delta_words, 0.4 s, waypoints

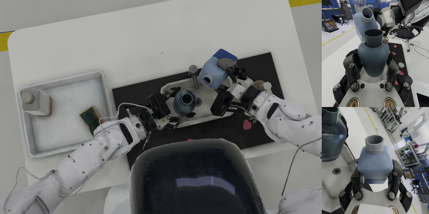R 158 1138 279, -74 23 63, 32 -69 64, 73. L 74 1169 194, 87 8 48, 48 0 -88, 73. Camera 1348, 0 99 15, 100 0 0

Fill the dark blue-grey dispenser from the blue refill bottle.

R left 2 up 4 away 1 tipaway 0 close 41 L right 9 down 14 near 1 tipaway 0 close 40
